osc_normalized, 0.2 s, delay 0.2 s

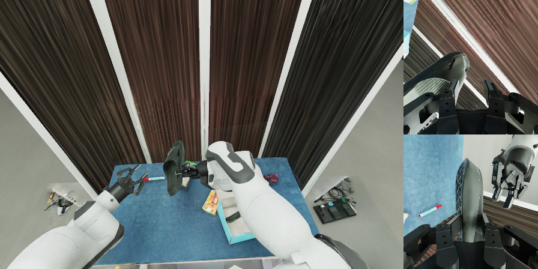R 468 102 359, 12 87 -48, -15 50 86, 29. L 472 286 363, 83 -56 -1, 43 61 67, 38. Camera -42 -16 1154, 69 3 -73, 3 -100 -2

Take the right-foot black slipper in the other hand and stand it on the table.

[-0.001, 0.017, 0.002, 0.010, 0.002, -0.006, 1.00, 0.025, -0.049, 0.009, 0.000, 0.000, 0.000, 0.11]
